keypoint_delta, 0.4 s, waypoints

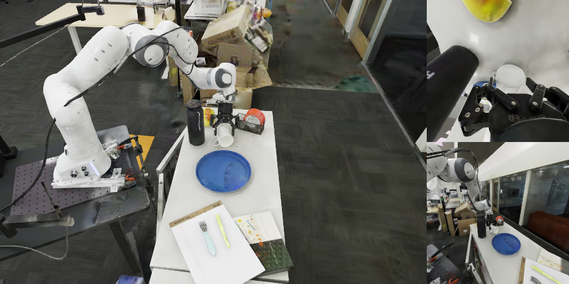R 54 899 1005, -4 81 -58, 95 21 22, 88. Camera 928, 0 68 73, 100 0 0

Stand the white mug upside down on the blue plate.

R497506494505504503497500501
